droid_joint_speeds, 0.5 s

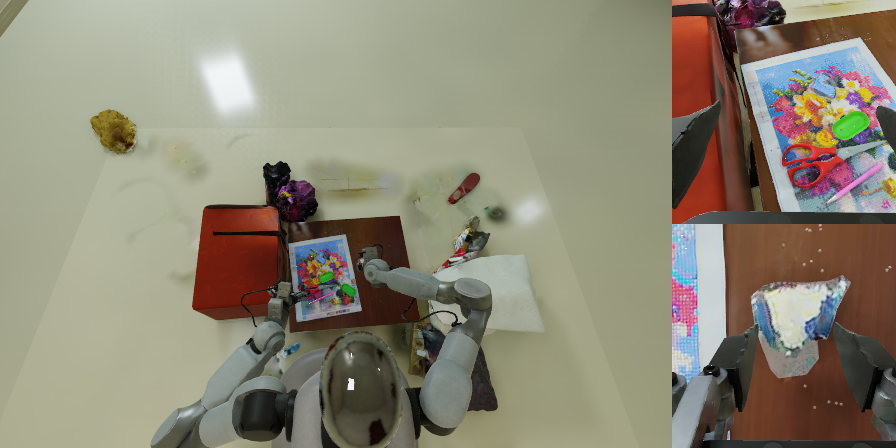R joints 8 57 -74 86 118 -17 48, 547 -109 48, 42 5 -91, 13 -99 0, 47. L joints 82 -40 -19 -137 -59 32 -39, 413 209 244, 80 -12 -59, -16 -99 0, 92. Camera 67 44 1445, 44 -1 -90, -1 -100 1

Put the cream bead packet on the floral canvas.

[-0.05, 0.29, 0.12, -0.27, -0.02, -0.11, 0.01, 0.96, 0.00, 0.00, 0.00, 0.00, 0.00, 0.00, 0.00, 0.00]
